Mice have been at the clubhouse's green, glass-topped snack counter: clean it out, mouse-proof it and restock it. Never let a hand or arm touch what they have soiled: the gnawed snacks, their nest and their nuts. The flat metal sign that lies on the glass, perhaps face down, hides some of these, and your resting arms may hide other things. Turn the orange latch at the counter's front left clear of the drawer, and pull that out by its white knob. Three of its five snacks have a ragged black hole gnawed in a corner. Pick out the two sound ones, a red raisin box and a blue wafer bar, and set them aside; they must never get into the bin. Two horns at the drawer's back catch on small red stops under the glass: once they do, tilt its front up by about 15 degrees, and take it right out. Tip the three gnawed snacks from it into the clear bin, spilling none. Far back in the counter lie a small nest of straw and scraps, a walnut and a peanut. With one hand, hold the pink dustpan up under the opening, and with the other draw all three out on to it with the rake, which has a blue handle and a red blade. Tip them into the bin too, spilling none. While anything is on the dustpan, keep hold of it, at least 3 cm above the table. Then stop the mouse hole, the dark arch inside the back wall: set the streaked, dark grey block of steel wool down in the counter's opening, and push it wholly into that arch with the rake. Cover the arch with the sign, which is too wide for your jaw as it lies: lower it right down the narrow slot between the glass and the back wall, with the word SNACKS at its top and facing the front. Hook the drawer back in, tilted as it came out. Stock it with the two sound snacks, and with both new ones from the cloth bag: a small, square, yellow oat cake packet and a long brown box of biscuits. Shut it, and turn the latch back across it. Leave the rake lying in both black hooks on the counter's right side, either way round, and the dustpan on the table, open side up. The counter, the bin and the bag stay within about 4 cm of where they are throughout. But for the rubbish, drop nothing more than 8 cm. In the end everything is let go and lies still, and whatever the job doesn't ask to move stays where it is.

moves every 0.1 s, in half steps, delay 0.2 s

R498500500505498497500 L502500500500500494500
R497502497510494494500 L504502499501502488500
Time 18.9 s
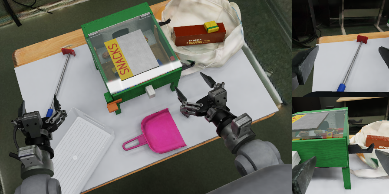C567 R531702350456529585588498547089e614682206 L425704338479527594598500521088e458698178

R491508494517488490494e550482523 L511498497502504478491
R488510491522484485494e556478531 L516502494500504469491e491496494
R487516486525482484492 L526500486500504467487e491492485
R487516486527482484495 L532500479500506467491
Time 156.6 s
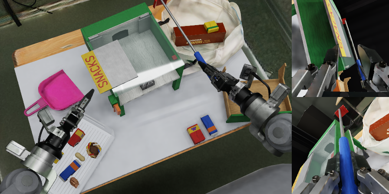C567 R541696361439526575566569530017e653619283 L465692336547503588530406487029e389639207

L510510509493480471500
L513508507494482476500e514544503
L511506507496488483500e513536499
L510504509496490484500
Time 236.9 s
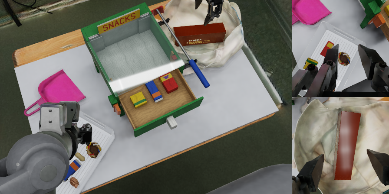C567 R548705405491600502469495595067e594596330 L462689311503587549600499496030e390597221

R502514507498512500500
R499514504498512501500
R499514504498510501500
R501514504498512501500
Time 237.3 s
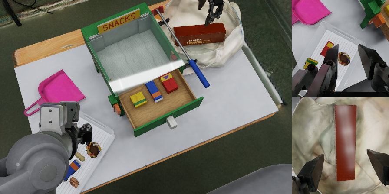C567 R550708406491600500479498598067e593600331 L462689311503587549600499496030e390597221

R499514504498510501500
R500512502498508501500
R498510501498508501500
R496504501e489496501
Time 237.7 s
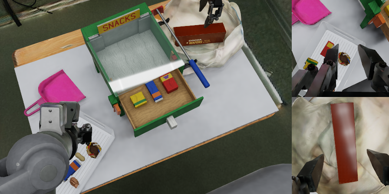C567 R550711407490599499486499599067e592602332 L462689311503587549600499496030e390597221

R496502499e489492501
hold
hold
hold
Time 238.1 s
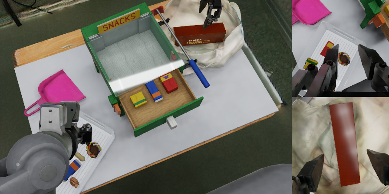C567 R550712406489599499488500599067e591602332 L462689311503587549600499496030e390597221

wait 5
R500510500
R500522500
R500544498
R499560498
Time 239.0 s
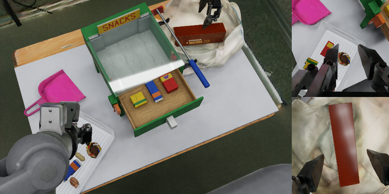C567 R550713407489599499488500599067e590604333 L462689311503587549600499496030e390597221

R499566496
R500564498
R500550498
R500540498
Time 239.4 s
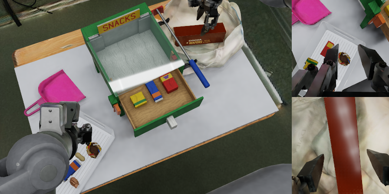C567 R550724407489599499488500599067e589609334 L462689311503587549600499496030e390597221

R500522500
R500510500
R498502501500500500460
R498500501500500500460
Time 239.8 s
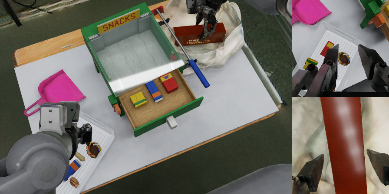C567 R550730406489599499488500599067e587613334 L462689311503587549600499496030e390597221

R498500500500500500460
R500500500500500500472
R500500500500500500472
R500500500500500500472
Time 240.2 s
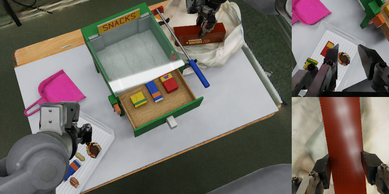C567 R550730406489599499488500599043e587613334 L462689311503587549600499496030e390597221

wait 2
R502498500
R502496500
R507486504
R513476507
R521458514
R525448515
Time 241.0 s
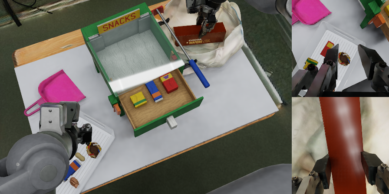C567 R550729406490599498487500599043e587612334 L462689311503587549600499496030e390597221

R521426514
R516412508
R507398504
R504394501502500500490
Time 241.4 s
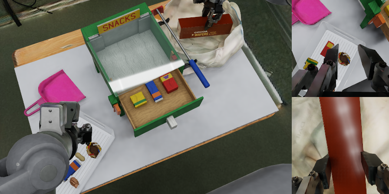C567 R553718408490599498487500599043e590607333 L462689311503587549600499496030e390597221

R495398480501494502490
R489404462501490504490
R483430446499490504490
R478452441499492504490e528440470
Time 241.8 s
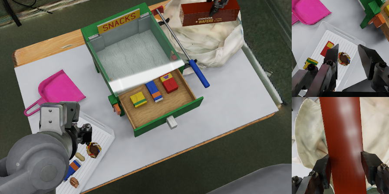C567 R553696404489599498483500599043e595593329 L462689311503587549600499496030e390597221

R477464438500490502490e522446471
R479470437498490500490
R473474437496492499490
R471478435496494499490
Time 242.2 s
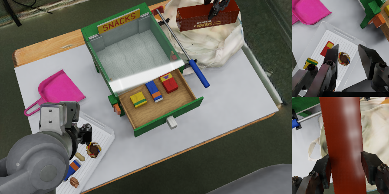C567 R548688394487599497478500597043e600584324 L462689311503587549600499496030e390597221

R481484460
R481488460498496500490
R476488448498496500490
R467486436496492499490e498468483
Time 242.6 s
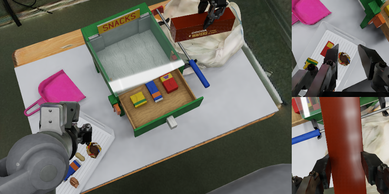C567 R543684382488599495474502596043e603578320 L462689311503587549600499496030e390597221

R479488460e493474488
R481492460499496498490
R474492448499496498490
R464490433497494497490
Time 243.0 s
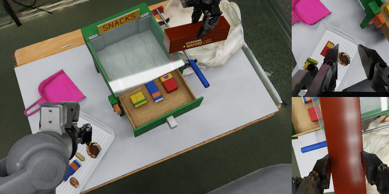C567 R538682373489599493470504595043e603574318 L462689311503587549600499496030e390597221

R476492459
R476494459498494500490
R470494447496494499490
R461492434497494497490e478472490
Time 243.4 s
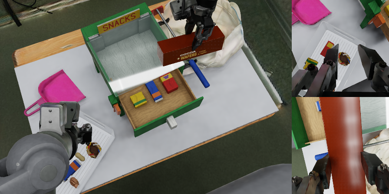C567 R533681363491599490468506594043e602570316 L462689311503587549600499496030e390597221

R475494461e478474490
R481498460499494498490
R476500448497494497490
R466498433495494497490
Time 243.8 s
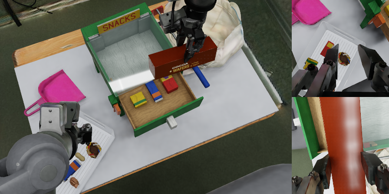C567 R527681353493599488464508593043e599567315 L462689311503587549600499496030e390597221

R475498461
R477502461498494500490e470474490
R470506449499494498490e462468488
R474508442499492496490
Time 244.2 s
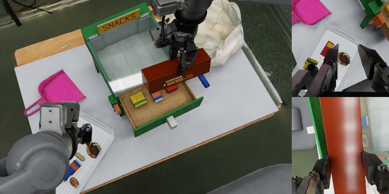C567 R521681342494599485461511592043e596564314 L462689311503587549600499496030e390597221

R483506461
R487512472500496498490e473484493
R486520476500496498490e465482493
R493522478
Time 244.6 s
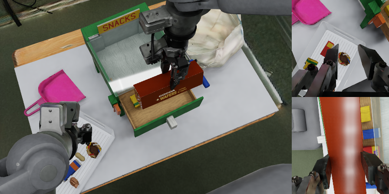C567 R516683334496599485458512590043e590561313 L462689311503587549600499496030e390597221

R496518483500496498490
R495514486
R496514491e477488494
R499514496e475488494
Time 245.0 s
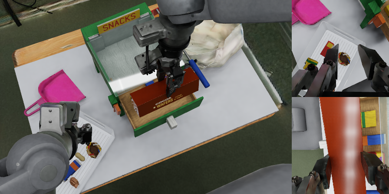C567 R515686330497599485456512589043e586559312 L462689311503587549600499496030e390597221

R506516501
R502514500
R500514498
R500510498
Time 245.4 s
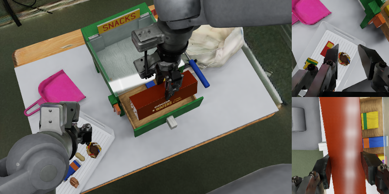C567 R514689330497599486456512589043e582558312 L462689311503587549600499496030e390597221

R502506499e483492494
R502504500e485490494
R503502503
hold
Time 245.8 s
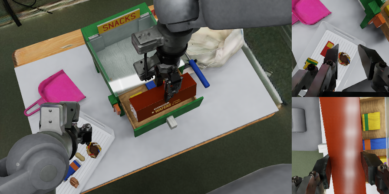C567 R515690329498599485455512589043e581558312 L462689311503587549600499496030e390597221

hold
R500508502
R500514502
R500532500
R500544502
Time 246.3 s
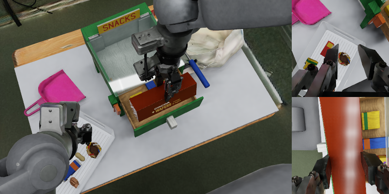C567 R514692330498599485456512589043e580559313 L462689311503587549600499496030e390597221

R502554499
R502556500
R502552499
R502546500
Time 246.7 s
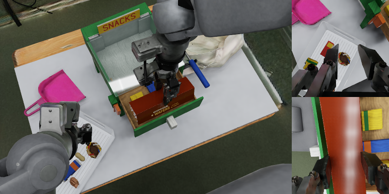C567 R514701330497599486456512589043e577563317 L462689311503587549600499496030e390597221

R500534502
R500524502
R500512502
R501506502
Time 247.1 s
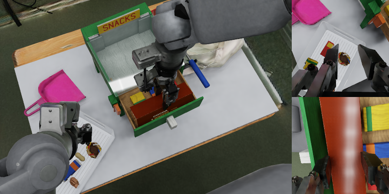C567 R514708330497599485456512589043e575567320 L462689311503587549600499496030e390597221

R501506502500500500514
R501506502500500500511
R501504502500500500508
hold
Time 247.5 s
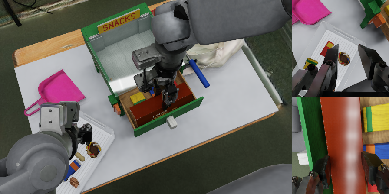C567 R514709330497599485456512589047e575568320 L462689311503587549600499496030e390597221

hold
hold
hold
hold
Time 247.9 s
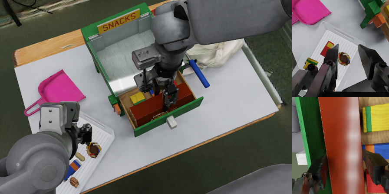C567 R514709330497599485455512589052e575568320 L462689311503587549600499496030e390597221

R501498502
R501478504
R502458509
R499436512502498500500
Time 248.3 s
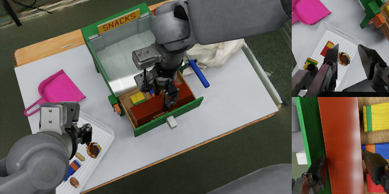C567 R514708330498599484455513589052e575566319 L462689311503587549600499496030e390597221

R499424512504496501500
R498442510508486502500
R497462503508476502500
R500482492508468502500
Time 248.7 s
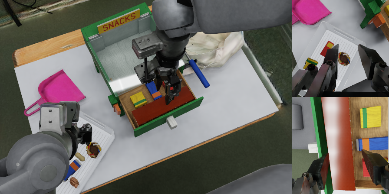C567 R515696333498599487451510587052e577561315 L462689311503587549600499496030e390597221

R498492491510464501500
R502498484510464501500
R503498482510464501500
R505498479510464501500
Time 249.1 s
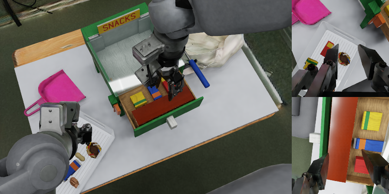C567 R516694332500600494431505572052e577557312 L462689311503587549600499496030e390597221

R504498476510464502500e513490491
R507500473510464502495e517492492
R506500470508466502495
R508500469508464500495
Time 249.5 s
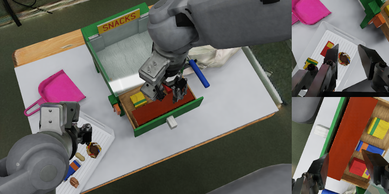C567 R518694329500600502414499552051e578555309 L462689311503587549600499496030e390597221

R507502471510464501500
R508502467510464502500
R510502468510464502500
R512502470510464501500
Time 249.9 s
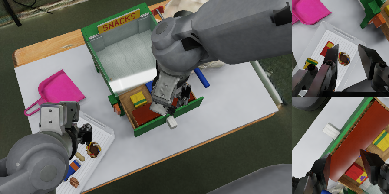C567 R519695325499600508405496531047e579552306 L462689311503587549600499496030e390597221

R512504470508464500500e515494491
R511504472508466500500e516498494
R507502473508470502500
R503502480504478501500
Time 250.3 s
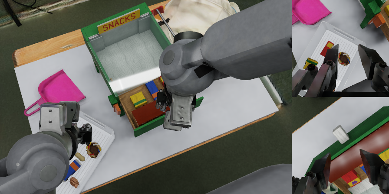C567 R522696320495599516400495501047e581550304 L462689311503587549600499496030e390597221

R503502482504478501495
R503502486508472502495
R506502485506478501500
R505502487506478500500
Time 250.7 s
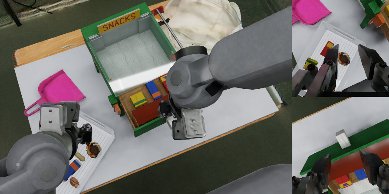C567 R522696317490598520402494481043e582549302 L462689311503587549600499496030e390597221

R504502491508470500500
R505504489508468500500
R504504491508470500500
R504502493504480501500e510502501
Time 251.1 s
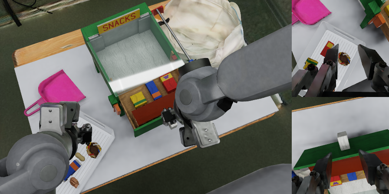C567 R522696316486596523408496462042e583548301 L462689311503587549600499496030e390597221

R503502495500492500500e512504503
hold
hold
hold
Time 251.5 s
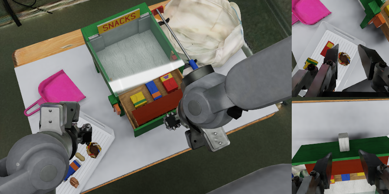C567 R523697316484596524412496453042e584548301 L462689311503587549600499496030e390597221

hold
R498510500
R498520501
R497540505
R498556508
R501560504
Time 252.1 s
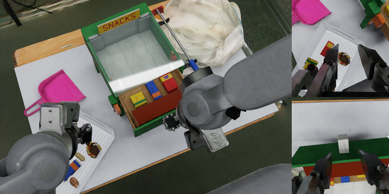C567 R522700316483596524412496453042e582550303 L462689311503587549600499496030e390597221

R501556504
R499542504e486540540 Le504486501
R499532504e498536532 Le504484501
R496516501500500500466
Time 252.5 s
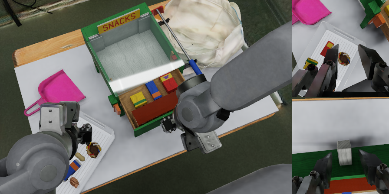C567 R522711318484596524412497453042e576557312 L462689311503587549600499496030e390596221

R498504500500500500466
R498500500502500500476
R500500500502500500489
R500500500500498500489
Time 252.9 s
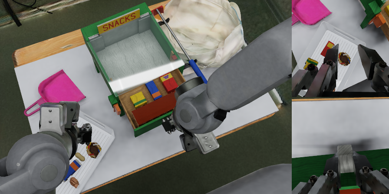C567 R521713318484596524412497453020e575560315 L462689311503587549600499496030e390595221

R500500500500498500489
hold
hold
R498498501
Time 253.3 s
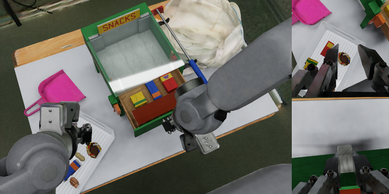C567 R522713318484596524412497453020e575560315 L462689311503587549600499496030e390595221

hold
R497496503
R496492507
R488492522e514504503
R480492536e513508505
R470494552
R466496559
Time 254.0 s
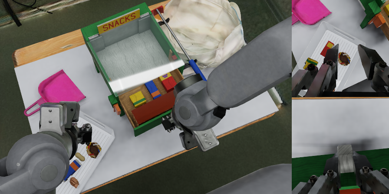C567 R521712320484596523412497452020e576561315 L462689311503587549600499496030e390595221

R463496565 Le504488501
R463496565 Le504486501
R466496559
R469496556e498518514
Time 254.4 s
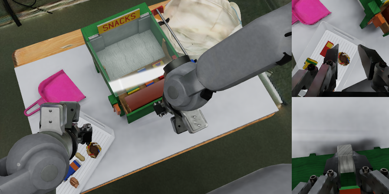C567 R516712330484596523412497452020e576563316 L462689311503587549600499496030e391594221

R474496543e503518513 L510504502500496500500
R479496534 L517506506502492500500
R486496521 L534512511502486500500
R487496517 L546516512502482500500
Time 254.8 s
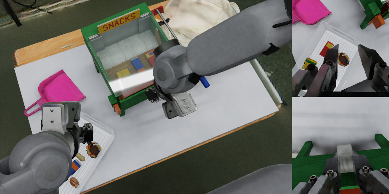C567 R511712340484596523412497452020e575565318 L463690312501587550600499499030e393592227

R491496510 L556516514502484500500
R492496506 L558514517502482500500
R493498502500500502523 L555512518504480501500
R493498502501500502523e507506504 L555510518504480501500e557522601
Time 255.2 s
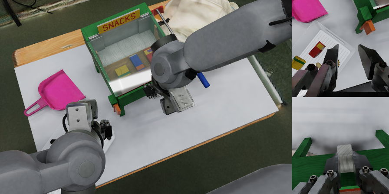C567 R510712342484596524412497453020e574566319 L473693315493586551599499514030e400591247

R498492501502500500518 L547512516502480500500e556522589
R501488496500502500506 L543512517502480499500
R507466489 L525510515504480501500
R512452486 L514508510504484501500
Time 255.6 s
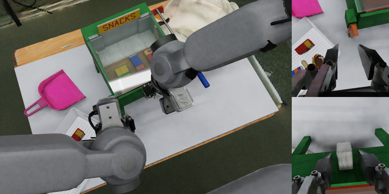C567 R509711342483596524412497453041e576565318 L482695319485585551596499529030e411593265

R509458490 L507506506502488500500e527492523
R512470493 L503504505500494500500e518486511
R517476492 L499500506
R516478494 L497500503
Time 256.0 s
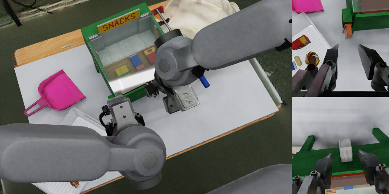C567 R512703339483596524412497453041e581561315 L485696320480584551593499537030e418594272

R514482495 L498502501500498500500
R513486497 L500502502
R513488497 L500500502
R511490497
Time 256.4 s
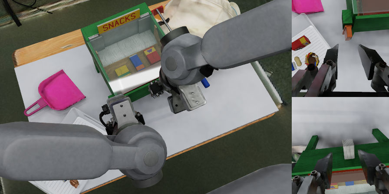C567 R514700338483595524412496453041e584559312 L484696320480584551593499538030e419593272

R509490496
R511490497
R509492498e519502497
R506496500e512504501
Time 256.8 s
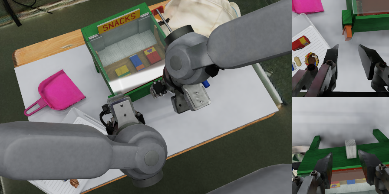C567 R516698338483595524412496453041e587558311 L484696320480584551593499538030e419593272

hold
hold
hold
hold
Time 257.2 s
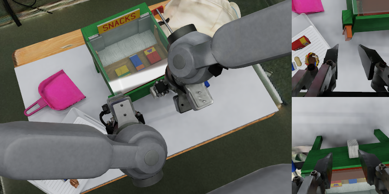C567 R517697338483596525412497453041e589558310 L484696320480584551592499538030e419593273

R513496497 L499510506
R526494494 L497518512
R550488492496500499500 L496532522
R565484488 L495540528502498500500
R555486494 L494534523
R556488490498502500500 L495530519
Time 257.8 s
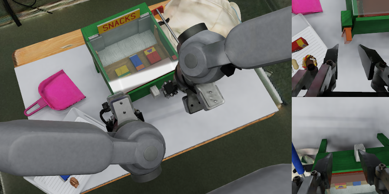C567 R526695336484596523412497452041e597557307 L483702324479583551592499539030e419596274

R565486488 L495530519
R560486491498502500500 L494528517
R561484489 L495518511
R567482490498502500500e581518451 L499508506
